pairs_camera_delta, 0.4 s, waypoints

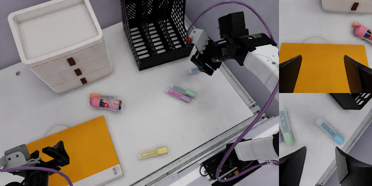R 247 -117 723, -34 -5 94, 49 -86 13, 55. L -292 175 591, -27 -71 65, 93 -37 -3, 82. Camera 761, 0 -37 -93

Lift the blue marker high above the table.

R: position x=+24 y=-22 z=+21 rotation rx=-8.5 ry=+10.3 rz=-30.1 grip=-1
